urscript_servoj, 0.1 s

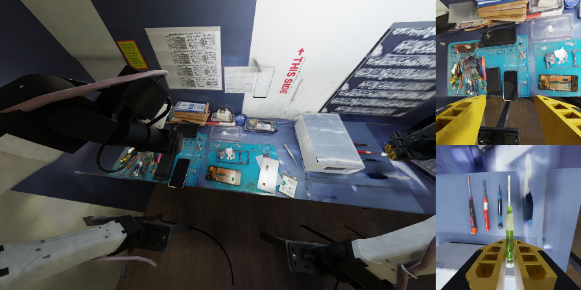R joints -36 119 105 -65 9 55, 348 -595 117, 7 -24 -97, -100 2 -8, 6. L joints -32 77 83 -75 -17 -23, 267 205 247, 45 8 -89, -7 -99 -12, 66. Camera 76 5 554, 52 10 -85, 10 -99 -5
servoj([-0.6354, 2.0771, 1.8393, -1.1343, 0.1568, 0.9551]) # right
rq_move(238) # right
servoj([-0.5500, 1.3438, 1.4547, -1.3142, -0.2966, -0.3950]) # left
rq_move(75) # left

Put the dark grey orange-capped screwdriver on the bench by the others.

servoj([-0.6520, 2.1420, 1.8303, -1.1074, 0.1883, 0.9403]) # right
rq_move(255) # right
servoj([-0.5284, 1.3806, 1.4912, -1.3538, -0.3208, -0.4311]) # left
rq_move(71) # left
